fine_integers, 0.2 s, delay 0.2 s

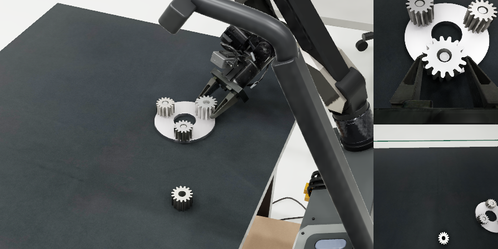R 280 44 23, 47 73 -49, 84 -54 0, 50. Camera -55 1006 841, 28 -71 -65, -93 -37 0
27976,4442,2339,-20753,-11335,-12100,4984

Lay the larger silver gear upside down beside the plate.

28598,4318,4722,-20758,-11594,-12415,866
